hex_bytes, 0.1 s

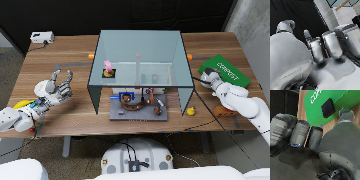R 425 767 517, 73 48 48, 55 -1 -83, 56, tips -68 -133 231, -66 -199 232, -28 -145 132, -7 -147 129, 13 -153 122. L -323 627 471, 45 -83 33, 79 54 29, 29, tips -67 148 218, -68 187 219, -33 152 123, -12 153 120, 8 160 113. Camera 868, 0 86 51, 100 0 0

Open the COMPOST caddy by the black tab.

8037FE84580080080063B800800800800800800800800800800800800800800800800800800800800800AC5800800800800800800800800800800800800800800800
